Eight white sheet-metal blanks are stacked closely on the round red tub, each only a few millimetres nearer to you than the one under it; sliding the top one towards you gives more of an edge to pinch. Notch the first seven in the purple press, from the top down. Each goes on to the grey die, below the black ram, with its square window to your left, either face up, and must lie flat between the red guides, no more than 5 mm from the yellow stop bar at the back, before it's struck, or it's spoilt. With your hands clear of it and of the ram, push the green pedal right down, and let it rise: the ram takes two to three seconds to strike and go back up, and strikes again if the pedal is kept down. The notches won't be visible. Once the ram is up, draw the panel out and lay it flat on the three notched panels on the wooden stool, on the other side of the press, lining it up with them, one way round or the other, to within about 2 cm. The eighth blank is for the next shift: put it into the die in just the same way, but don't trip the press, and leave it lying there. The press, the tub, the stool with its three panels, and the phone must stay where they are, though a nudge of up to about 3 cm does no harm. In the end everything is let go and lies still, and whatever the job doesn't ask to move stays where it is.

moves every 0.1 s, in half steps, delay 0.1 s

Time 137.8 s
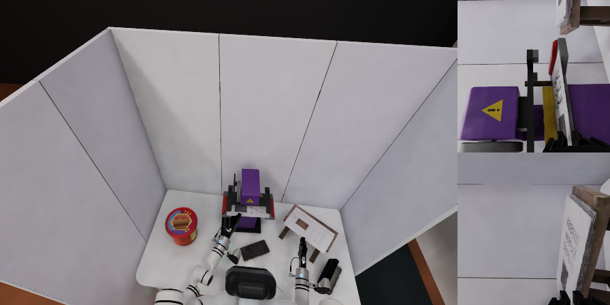C547 R596772362523500597501600500012e591744238 L520769390550499587500600501016e451754275

R516500519e524504518 L489508485e479496494
R514502519e526502520 L481506470e470494481
R509502511 L472502458498500496540
R505502506 L468502453500500498540
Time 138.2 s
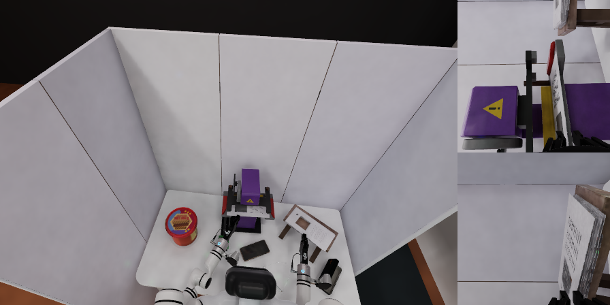C547 R599772366523500597500600500012e593745240 L517770387550499587500600501023e447753272

R487504485500500502540 L456504454500498500535
R471504468500500502540 L448504456498500502516
R466504461498500500540 L455502466498500500506
R473500464498500500521 L466504475
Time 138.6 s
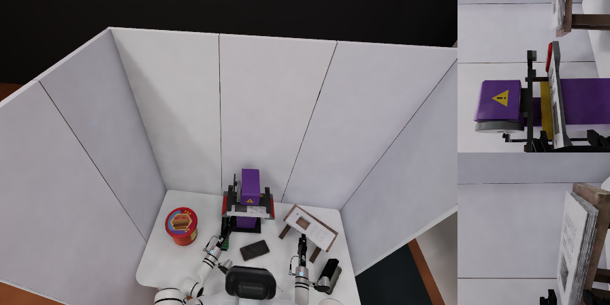C547 R596772362522500597500600500049e593745239 L508770378549499587500600501062e440750265

R486500479500500500509 L485502485
R495502494 L493500495
hold
hold
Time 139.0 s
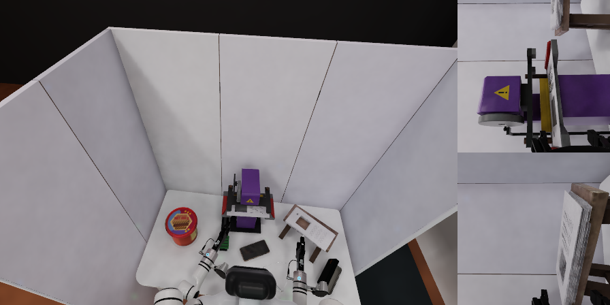C547 R593772359522500597501600500063e591743236 L505770376549499587500600501063e437748262

hold
hold
hold
hold
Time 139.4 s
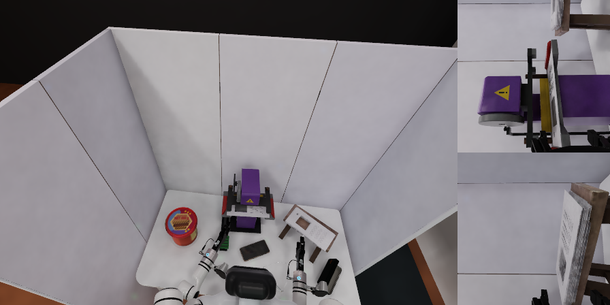C547 R593772359522500597501600500063e591744236 L505770376549499587500600500063e437748262

hold
hold
hold
hold
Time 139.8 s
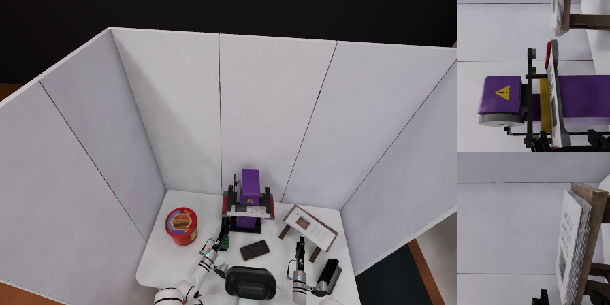C547 R593772359522500597500600500063e591744236 L505770376549499587500600500063e437748262

hold
hold
hold
hold
